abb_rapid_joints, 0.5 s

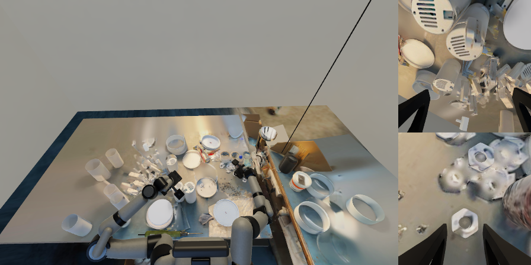R joints -28 34 -17 -73 -1 37 -53, 585 -293 39, 37 34 -87, 69 -73 0, 38. L joints 46 107 103 -141 24 2 -88, 364 175 317, 35 1 -94, -65 73 -23, 89. Camera -85 -7 1234, 69 1 -72, -1 -100 -2
T_ROB_R: MoveAbsJ [-28.5,33.6,-17.5,-72.7,-0.7,36.6,-52.9], vmax, fine, tool0;
T_ROB_R: g_MoveTo 37.5;
T_ROB_L: MoveAbsJ [45.6,106.7,103.0,-141.5,24.2,2.1,-88.3], vmax, fine, tool0;
T_ROB_L: g_MoveTo 89.3;

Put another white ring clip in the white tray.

T_ROB_R: MoveAbsJ [-28.7,31.2,-16.8,-68.4,-2.7,34.3,-53.1], vmax, fine, tool0;
T_ROB_R: g_MoveTo 37.4;
